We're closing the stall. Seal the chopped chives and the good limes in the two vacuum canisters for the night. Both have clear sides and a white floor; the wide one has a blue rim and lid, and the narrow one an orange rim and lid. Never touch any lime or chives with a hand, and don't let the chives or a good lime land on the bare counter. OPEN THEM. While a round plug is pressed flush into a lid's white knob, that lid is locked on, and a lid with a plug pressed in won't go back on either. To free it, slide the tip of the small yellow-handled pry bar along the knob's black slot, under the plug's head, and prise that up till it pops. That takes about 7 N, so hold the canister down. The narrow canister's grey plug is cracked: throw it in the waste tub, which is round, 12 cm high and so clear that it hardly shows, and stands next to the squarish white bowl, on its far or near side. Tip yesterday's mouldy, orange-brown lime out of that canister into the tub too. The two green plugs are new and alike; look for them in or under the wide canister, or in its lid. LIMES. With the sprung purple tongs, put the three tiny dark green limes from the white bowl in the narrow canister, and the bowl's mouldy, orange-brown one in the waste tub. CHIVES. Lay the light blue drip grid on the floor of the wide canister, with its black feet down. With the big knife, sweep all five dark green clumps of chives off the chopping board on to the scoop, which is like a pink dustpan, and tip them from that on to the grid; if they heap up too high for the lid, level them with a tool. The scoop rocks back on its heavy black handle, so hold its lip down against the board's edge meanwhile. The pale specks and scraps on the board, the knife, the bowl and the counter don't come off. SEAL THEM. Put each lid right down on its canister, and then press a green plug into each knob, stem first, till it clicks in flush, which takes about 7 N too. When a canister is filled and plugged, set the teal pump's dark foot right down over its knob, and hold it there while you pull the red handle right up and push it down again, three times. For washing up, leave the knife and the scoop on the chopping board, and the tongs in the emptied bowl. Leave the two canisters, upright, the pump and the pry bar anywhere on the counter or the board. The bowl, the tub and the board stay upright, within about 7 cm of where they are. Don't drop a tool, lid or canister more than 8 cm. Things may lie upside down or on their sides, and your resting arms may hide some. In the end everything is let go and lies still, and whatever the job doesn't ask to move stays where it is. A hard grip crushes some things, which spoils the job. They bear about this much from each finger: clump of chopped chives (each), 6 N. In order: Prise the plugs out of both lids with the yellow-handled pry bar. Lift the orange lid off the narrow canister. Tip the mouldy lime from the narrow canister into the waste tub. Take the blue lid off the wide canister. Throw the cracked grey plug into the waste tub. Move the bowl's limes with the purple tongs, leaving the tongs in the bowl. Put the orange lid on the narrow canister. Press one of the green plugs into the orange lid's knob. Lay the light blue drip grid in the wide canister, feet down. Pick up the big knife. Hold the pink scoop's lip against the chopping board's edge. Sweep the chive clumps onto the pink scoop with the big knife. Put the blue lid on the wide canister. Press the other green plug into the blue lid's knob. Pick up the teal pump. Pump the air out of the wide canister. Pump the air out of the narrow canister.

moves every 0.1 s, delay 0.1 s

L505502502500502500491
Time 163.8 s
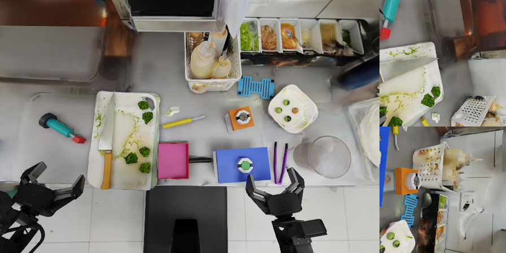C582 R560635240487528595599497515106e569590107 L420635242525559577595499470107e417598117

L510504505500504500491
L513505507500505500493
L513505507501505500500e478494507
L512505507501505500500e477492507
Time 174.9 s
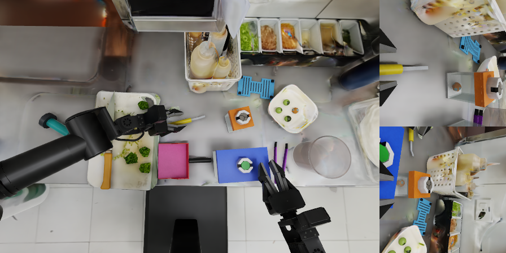C582 R561639239480540589597500522016e583588109 L500671278579558519523501403038e397596221

R501506500498498499492 L505504498
R501503500 L505504498
R500502501 L505505499
R500502501 L506505499
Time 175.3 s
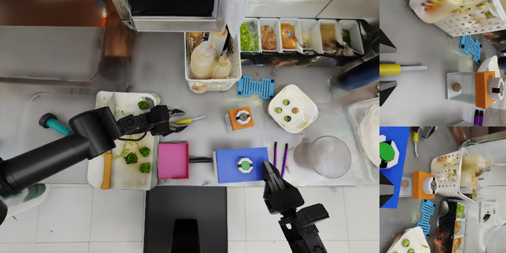C582 R561642239478542588597500524000e586588111 L501672279579558519523501403038e398597222

R500503500 L506505499
R500502500 L505505499
R500502501e506499503 L505504499
R499501501e506500503 L504504498
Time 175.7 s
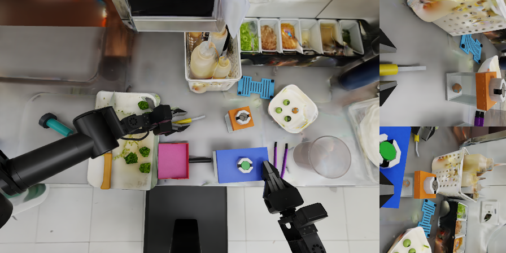C582 R561643239478542588597500524000e587588111 L503674279580558519523501403038e400598223

R499503500 L503503498499499500461
R500504500 L502503498499499500461
R500505500 L502501497500500500474
R499503501 L502501498500501500484
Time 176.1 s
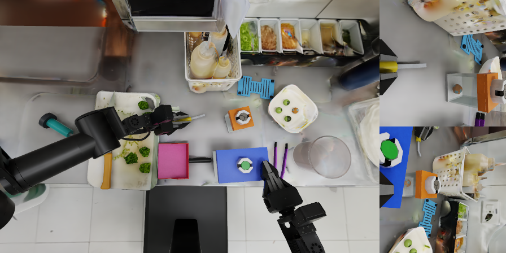C582 R561644239478542588597500524000e588589112 L504674279579558519524500403016e400599223

R499503501 L501501498500501500484
R499504500 L501501498500500500484
R499504500
R500503500
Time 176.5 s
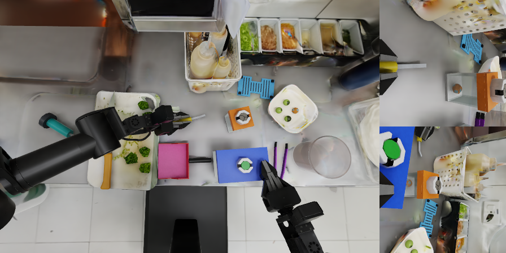C582 R561645239478542588597500524000e588589112 L504674279579558519523501403016e400599223

R500503500
R500503500
R500503499
R500503499
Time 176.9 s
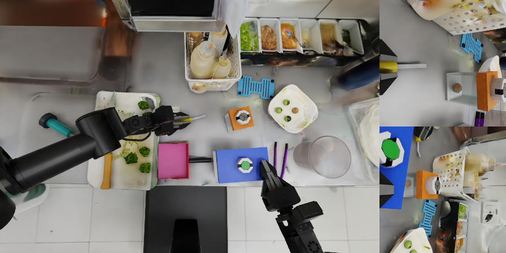C582 R561645240478541588597500524000e588590112 L504674279579558519523500403016e400599223

R500503499
R500503499
R501503499
R501503499
R501502499
R501502499
R501503499
R501503499
R501502499
R501502499 L500495500
R501502499 L500490500
R501502499 L499486503
R501502499 L500483505
R501502499 L501481503
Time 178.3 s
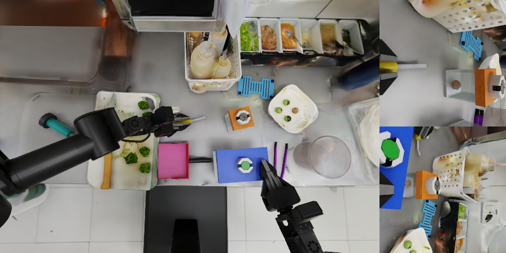C582 R561645240478541588597500524000e588590112 L504672277579559518523499403016e399598223

R501502499 L503480501501501500490
R501502499 L503480501501501501490
R501502499 L503480501501501501490
R501502499 L503480500501500501490
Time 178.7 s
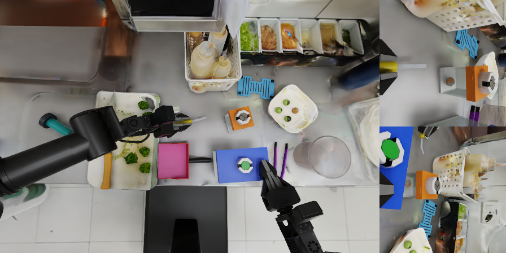C582 R561645240478541588597500524000e588590112 L504667276578560517522499402016e397595223

R501502499 L503480500501500502490
R501502499 L503482501
R501502499 L504482501501501501490
R501502499 L503483499
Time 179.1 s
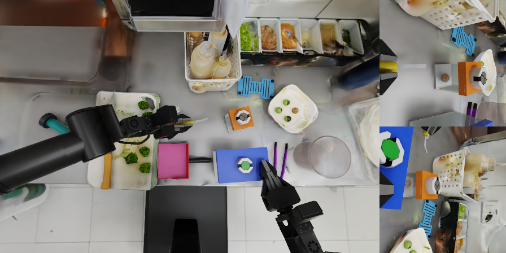C582 R561645240478541588597500524000e588590112 L505662274576563516521499402016e396592224

R501502499 L505480499501501501490
R501502499 L504481498501501502490
R501502499 L505480499502501502490
R501502499 L504481498501501502490
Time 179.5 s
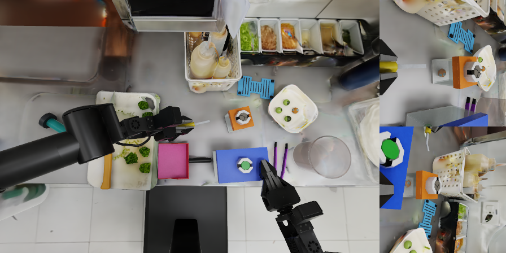C582 R561645240478541588597500524000e588590112 L506657271574566515520500402016e395589225

R501502499 L504483499
R501502499 L504483499501501501490
R501502499 L503483498501501502490
R501502499 L505481498501501502490
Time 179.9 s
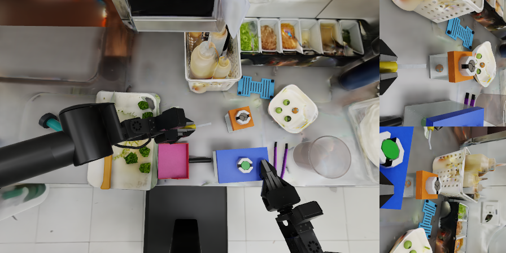C582 R561645240478541588597500524000e588590112 L507653269572568513518500402016e395586227

R501502499 L505481497501501502490
R501502499 L506481496501502502490
R501502499 L506481496501502502490
R501502499 L506481497501501502490
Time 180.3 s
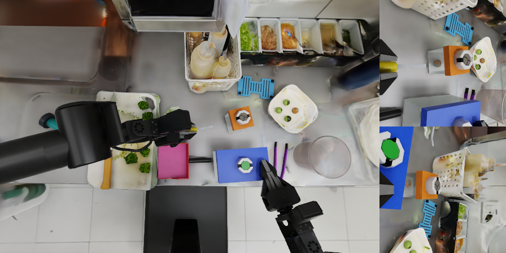C582 R561645240478541588597500524000e588590112 L508648266569572511517500401016e396584229

R501502499 L505486500
R501502499 L506487498502501501490
R501502499 L506487494501501502490
R501502499 L508483493501502501490
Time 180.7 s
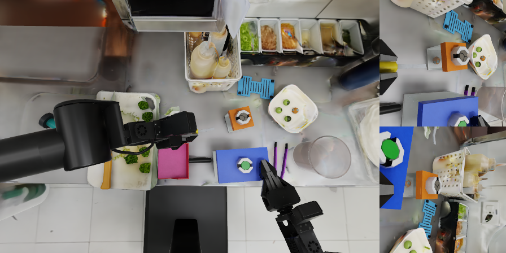C582 R561645240478541588597500524000e588590112 L509644264566574511516500401016e397581231

R501502499 L507484494501502502490
R501502499 L507484494501502502490
R501502499 L508484493501502502490
R501502499 L508486492501501502490
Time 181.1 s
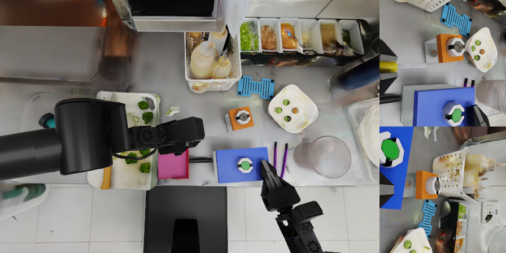C582 R561645240478541588597500524000e588590112 L510640260563577509514500401016e399579233

R501502499 L509488491501502502490
R501502499 L509489490501502502490
R501502499 L509489491501501502490
R501502499 L508489490500502502490
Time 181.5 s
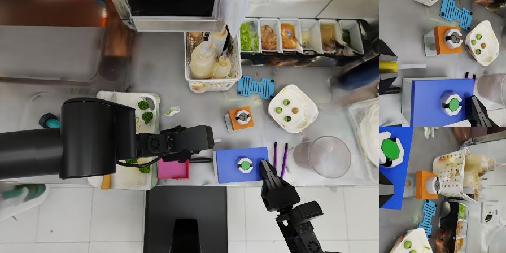C582 R561645240478541588597500524000e588590112 L512637255559580508512500401016e402578236

R501502499 L507491494
R501502499 L507493494501501501490
R501502499 L507495490501501502490
R501502499 L509495488501502502490
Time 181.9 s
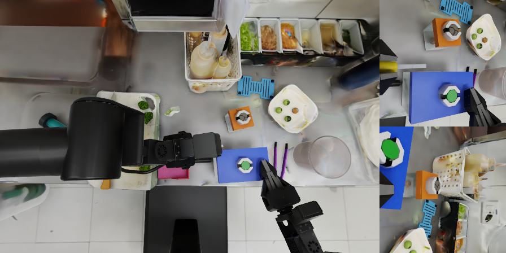C582 R561645240478541588597500524000e588590112 L514636251556582506510500401016e406578238

R501502499 L509495489500501502490
R501502499 L509495489500501502490
R501502499 L509495491
R501502499 L508495492501501501490
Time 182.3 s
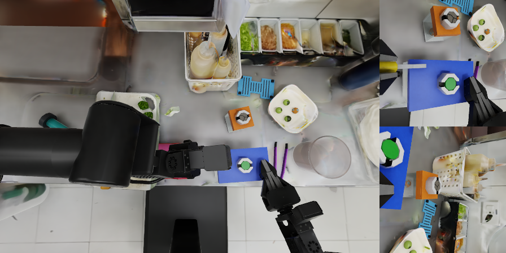C582 R561645240478541588597500524000e588590112 L517636245553585505509500400016e410578241

R501502499 L506496492500501502490
R501502499 L506497493
R501502499 L505497496501501501490
R501502499 L505498495
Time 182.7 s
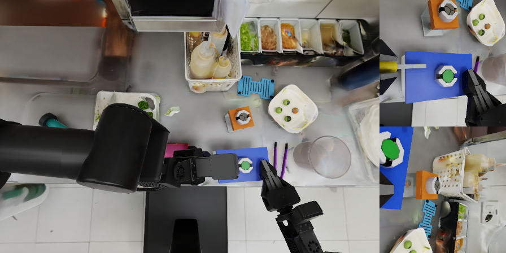C582 R561645240478541588597500524000e588590112 L518635241551586504508500400016e414578243

R501502499 L506498496500501501490
R501502499 L506498496
R501502499 L506497498
R501502499 L505498497
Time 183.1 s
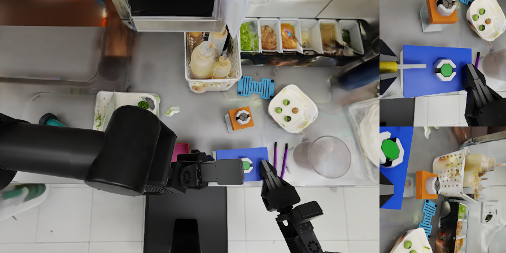C582 R561645240478541588597500524000e588590112 L520635239550587503506500400016e417577244

R501502499 L505498497500500501490
R501502499 L504498497
R501502499 L504498499
R501502499 L504498499
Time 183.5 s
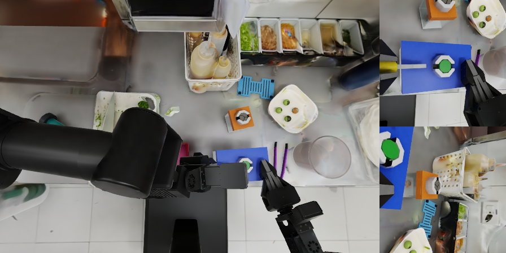C582 R561645240478541588597500524000e588590112 L521636237548587503506500400016e419577245

R501502499 L505498498
R501502499 L505498499
R501502499 L506499501
R501502499 L506499502
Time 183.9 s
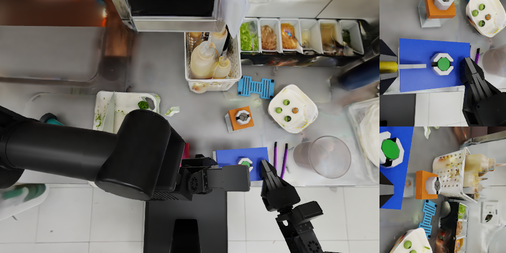C582 R561645240478541588597500524000e588590112 L522636236548588503506500400016e420578245

R501502499 L506499502
R501502499 L507500502
R501502499 L505499502
R501502499 L503499501
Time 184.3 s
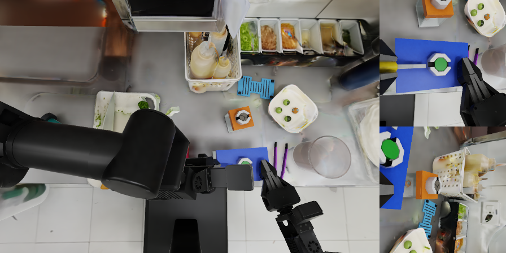C582 R561645240478541588597500524000e588590112 L524636236548588503506500400016e422578246

R501502499 L502498501
R501502499 L502498501
R501502499 L502498501
R501502499 L502498501
R501502499 L501499501
R501502499
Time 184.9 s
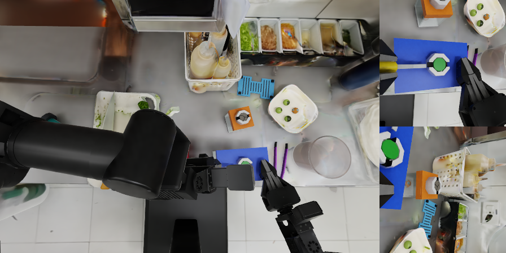C582 R561645240478541588597500524000e588590112 L524636237549587503506500400016e422578246

R501502499
R501502499
R501502499
R501502499
R501502499
R501502499
R501502499 L504500499500500501490
R501502499 L508499498
R501502499 L507502498
R501502499 L503506499
R501502499 L500506501
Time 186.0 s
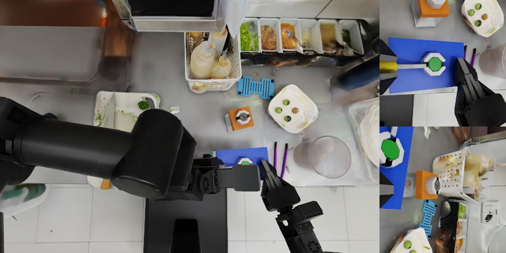C582 R561645240478541588597500524000e588590112 L527636237548588504506501400016e425577246

R501502499 L499506501
R501502499 L498507502
R500502499 L498506502
R500502499 L499508500
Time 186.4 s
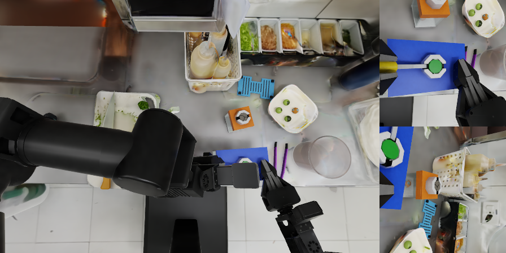C582 R561645240478541588597500524000e588590112 L527638237548587503506500400016e425578246

R501502499 L499511498
R501502499 L499510498
R500502499 L500506498
R500502499 L502504498
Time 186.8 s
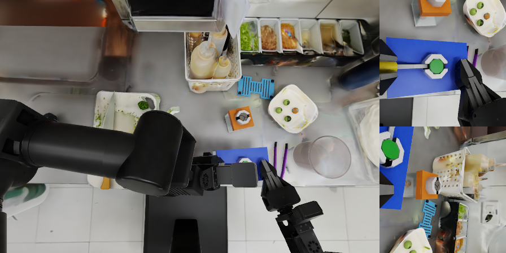C582 R561645240478541588597500524000e588590112 L527640237549587504506501400016e425580246

R501502499 L504503499
R501502499 L506503499
R500502499 L503505499500500495490
R500502499 L499506498500500490490
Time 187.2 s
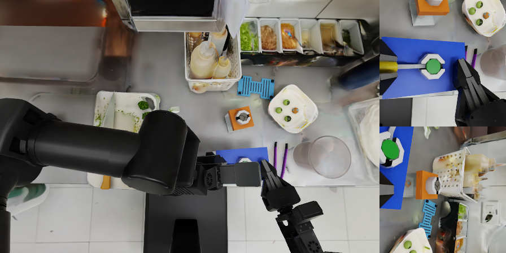C582 R561645240478541588597500524000e588590112 L529641238550587504506501400016e426581246

R500502499 L497505497499499493490
R500502499 L497505497499500494490
R500502499 L498505498500500492490
R500502499 L497505497500499493490
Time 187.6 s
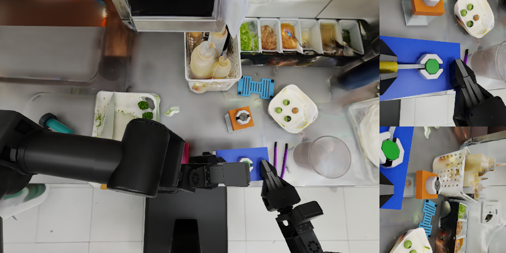C582 R561645240478541588597500524000e588590112 L529642238560580504506500400016e418585242

R500502499 L497506497500500493490
R500502499 L497506498500500492490
R500502499 L497506497499500492490
R500502499 L497505497499500496490
